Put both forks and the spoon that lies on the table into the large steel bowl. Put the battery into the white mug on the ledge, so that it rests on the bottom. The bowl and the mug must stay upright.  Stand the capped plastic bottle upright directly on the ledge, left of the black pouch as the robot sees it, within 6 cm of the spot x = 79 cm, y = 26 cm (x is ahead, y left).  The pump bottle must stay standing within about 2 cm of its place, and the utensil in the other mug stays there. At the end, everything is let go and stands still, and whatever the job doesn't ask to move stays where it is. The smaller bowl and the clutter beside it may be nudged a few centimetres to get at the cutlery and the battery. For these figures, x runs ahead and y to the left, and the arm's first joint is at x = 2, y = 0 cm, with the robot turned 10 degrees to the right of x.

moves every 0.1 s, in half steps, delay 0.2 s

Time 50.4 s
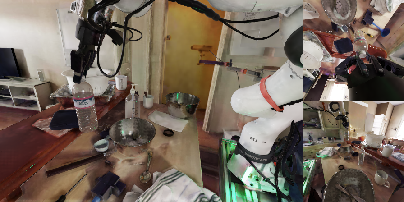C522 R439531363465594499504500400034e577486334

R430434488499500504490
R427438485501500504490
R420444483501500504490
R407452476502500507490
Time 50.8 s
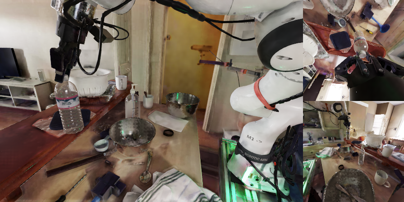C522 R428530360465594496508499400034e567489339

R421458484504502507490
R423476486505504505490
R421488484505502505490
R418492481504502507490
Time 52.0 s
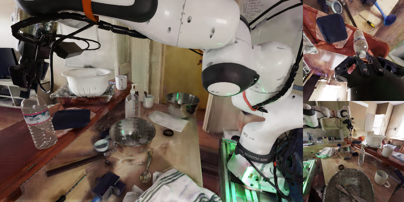C522 R407541353467594494513499401034e546505348

R471484492501504511490
R471490492502504509490
R469494491504504509490
R471496492502504509490
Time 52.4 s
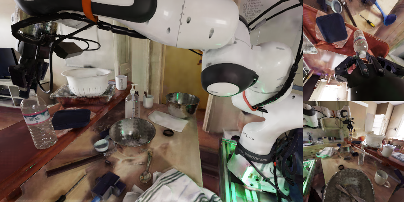C522 R407541353467594494513498401034e546505348

R471500492502506509490
R473500492502506507490
R475500493502506507490
R477500493502506507490
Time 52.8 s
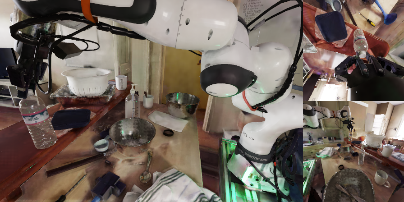C522 R406541353466594494513498401034e545506348

R479500494502506507490
R479500494502506507490
R481500495503506505490
R481502495503506505490
R481502495503506505490
R481494495503506505490
R481488495503506505490
R481486495502506515490
R483484495499506525490
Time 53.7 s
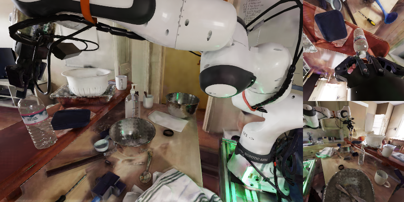C522 R405541353465593494514499401034e545506348

R485486496500506523490
R499486496502504515490
R509486498500502508490
R508486500
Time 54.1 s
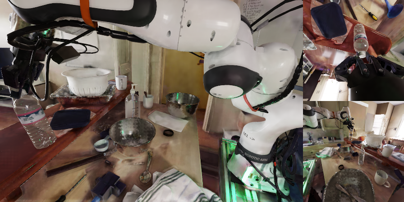C522 R402541352457590495512500401034e547506345

R508486500
R506486500
R507486498
R507486498
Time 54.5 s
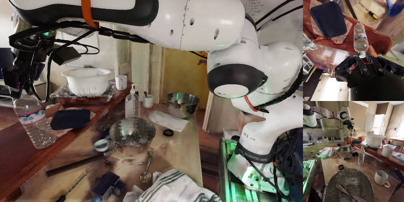C522 R402541352457590494511499401034e548505344

R507486498
R507478498
R507470498
R507462498
R507454498
R507456498
R507456498
R507456498
R507456498
R507456498
R507456498
R507456498
R507456498
R507440498
R507426498
R507412498
R504400499
R501402502502502507490
R499412502502504507490
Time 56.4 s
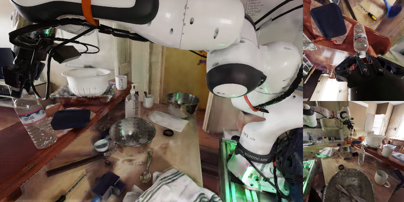C522 R403539352458591493513499401034e547505345

R500422500502504509490
R500428500502506509490
R500432500502506509490
R500432500502506509490
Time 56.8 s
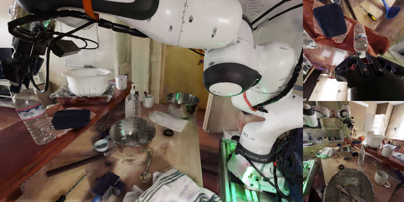C522 R403537352459591493514499401034e547505347

R502438501502504507490
R503456505
R505478505
R502496507
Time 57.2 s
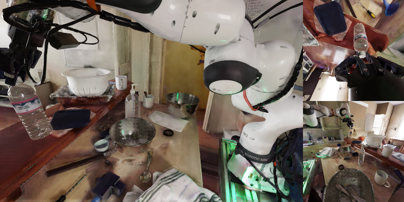C522 R402529351455589494512499401034e547504347

R501508504
R499510502
R498508499
R496508499
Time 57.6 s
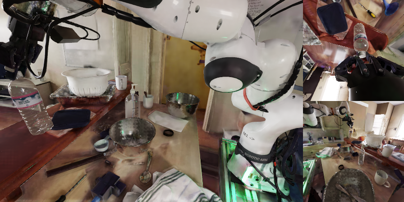C522 R403527352455589495511500401034e548503348

R496508499
R496506499
R496504499
hold
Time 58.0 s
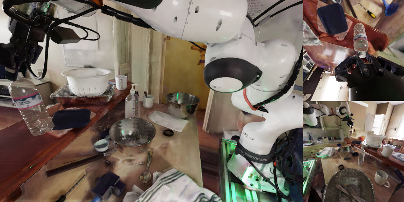C522 R403528352456589495511500401034e547503348

hold
R498496499
R498496499
R498496499
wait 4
R499508498497500512490
R501516498496500522490
R507530496494500527490
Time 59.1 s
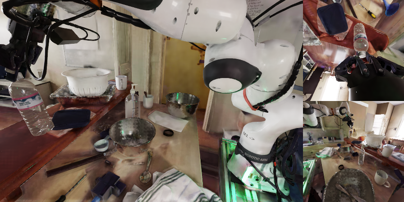C522 R402528352454589495511501401034e548503346

R521542493494496529490
R530534496492496521490
R535536502493496510490
R533532507493496504490
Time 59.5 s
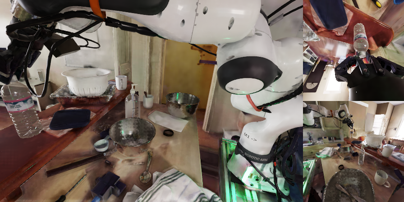C522 R399532351441581496509502400034e554501340

R529528508493496502490
R525520507496494501490
R522518502496494501490
R521518500496494501490
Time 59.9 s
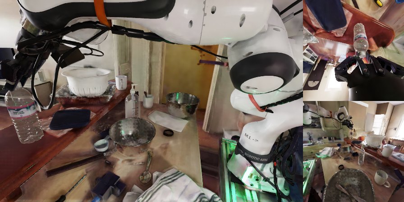C522 R400536352441581496509502400034e556499337

R520518497495494503490
R518520497495494503490
R518520497495494503490
R518516497495496503490
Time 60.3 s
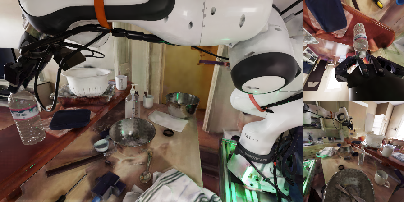C522 R401537352441581496509501400034e557499337

R516512496495496503490
R516510494495494503490
R516508494496494501490
R516508496496494501490
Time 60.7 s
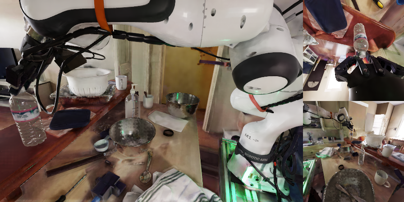C522 R401538352441580495509501400034e557499336

R515508498
R514506502
R510504503
R505502504
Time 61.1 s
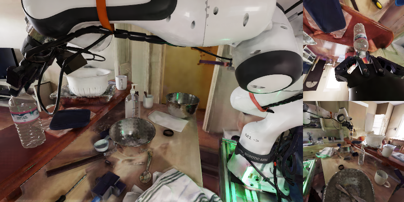C522 R402539351440580493511500401034e558498336

hold
hold
hold
hold
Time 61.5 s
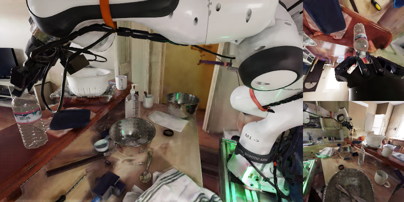C522 R403539351441580492512499401033e559497336

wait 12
R498504501
R498508501
R498510501
R498510501
R498510501
R498508501
R498510501
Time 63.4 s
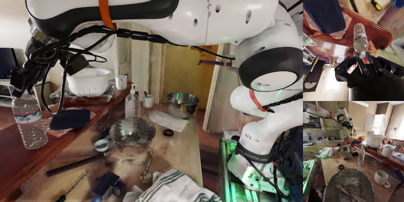C522 R403540351441580492512499401033e559498336

R499510502
R499510504
R499508504
R499508504
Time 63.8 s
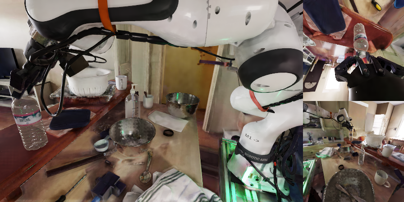C522 R403541351441580493512500401033e559498335

R501506504
R501506504
R501506504
R501506504
R501506502
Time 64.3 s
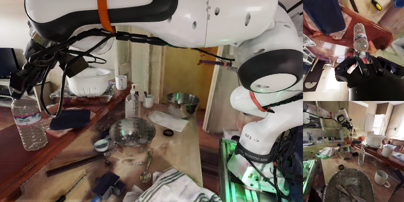C522 R403541351440580493511499401033e559498335

R501506502
R501506502
R503504503500500500537
R503504503500500500537
R504502501500500500537
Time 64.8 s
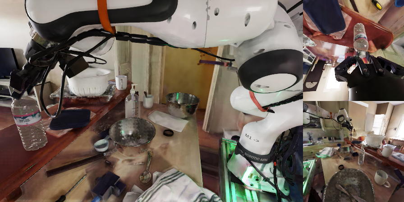C522 R403541351440580493511499401033e559498335

R502498499500500500528
R501490496500500500520
R500486494499500502511
R528466498498504499500
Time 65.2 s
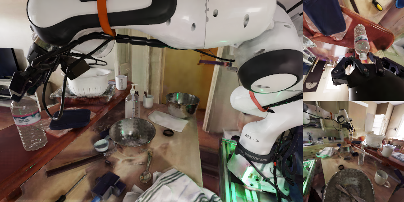C522 R403543352441580493511499401067e559498335

R558446500497508497500
R589448502492516491500
R612462503488526484500
R620484503485530479500
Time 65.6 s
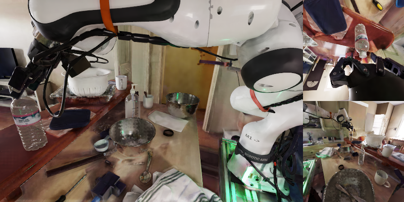C522 R407537353439579495507499400070e564495333

R623508506486534477500
R622526510486538477500
R607530510488534478500
R603540511488538478500
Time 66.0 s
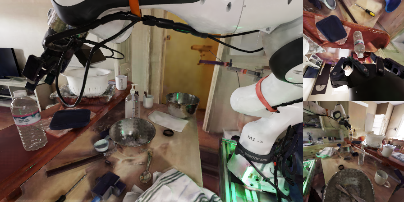C522 R420536353444583498495494400070e573491330

R602546513488542478500
R588538513491536481500
R587542515493540481500
R587548515495544480500
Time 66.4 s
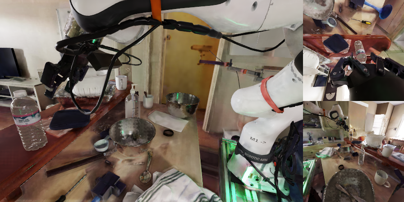C522 R433543353451587500477487404070e581489326

R574538517499540483500
R574544517501544484493
R580548517501548484493
R568536517502540486495
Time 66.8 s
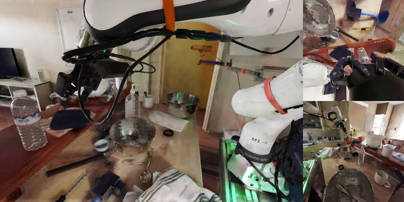C522 R441549353457590502463484409068e586490322

R572540516502544484496
R576544518502548484500
R564532516504540487500
R570536518506544487496
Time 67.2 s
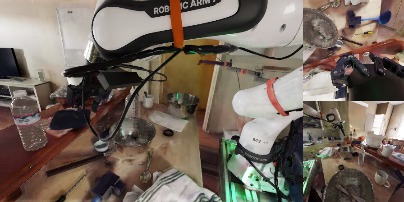C522 R450558354464593507446485417058e589493318

R576542518504550487495
R566530517505542489500
R570534516507544490495
R577538516505548489495
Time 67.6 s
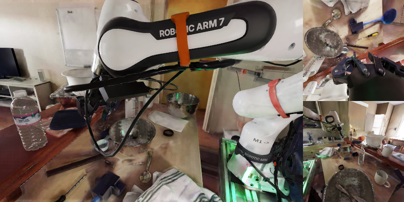C522 R458566354471595512430488430053e592498313

R566526515505542489500
R571532514507544490495
R575536513509548490495
R565526512509542492500
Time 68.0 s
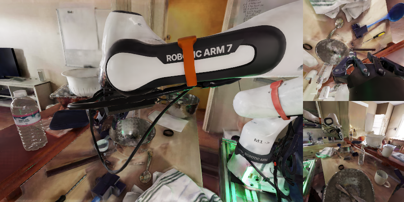C522 R465573355477596516420491441048e594502309

R569534513510544493500
R573542513510548493500
R563534512508542494500
R568542511510544495500
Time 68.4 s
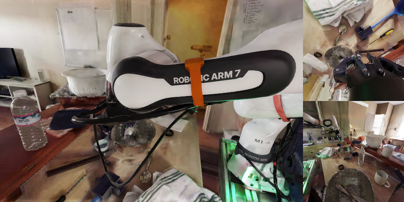C522 R474580356485596522409495459043e597507305

R572548510510546495500
R562540507510542495500
R564546508511542497500
R566552509511546497500
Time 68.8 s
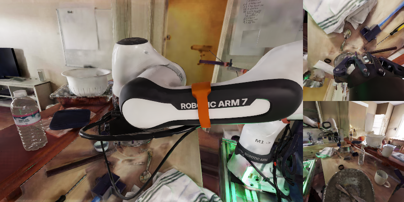C522 R481587357491596526404499474043e600511302

R562548507511542499500
R561556511511542499500
R559560513513542499500
R557562512513542499500
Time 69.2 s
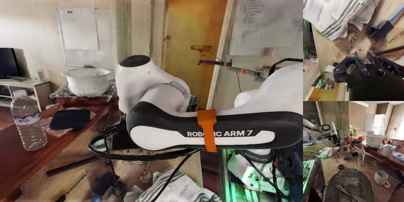C522 R489596358498595531400501490043e602516299

R543540510510532501500
R532534511508526502500
R526530510506522502500
R523530509504520501500
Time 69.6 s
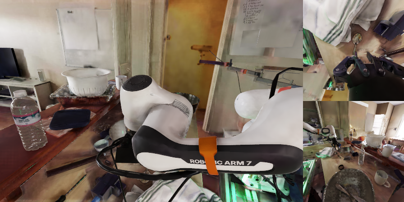C522 R494605361503593536400502504043e603522297

R518528509504518501500
R514524508503516503500
R510518509503514503500
R505514510503514503500
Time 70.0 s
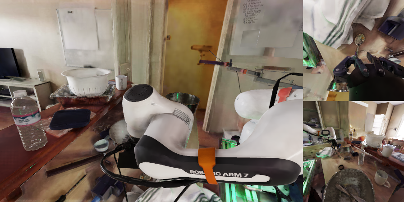C522 R497611361506593536400503509043e603525296

R504514509505514504500
R502514509505512505500
R501514511505512505500
R500508508503510505500e497510497
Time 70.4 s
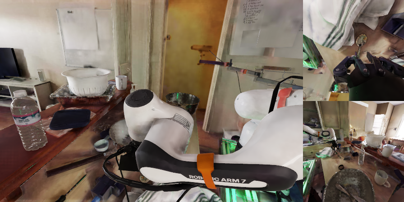C522 R499613362507593536401503511043e603526296

R498502508503510505500e496506499
R496498505503510505500
R495496503503510505500
R496496501501508502500
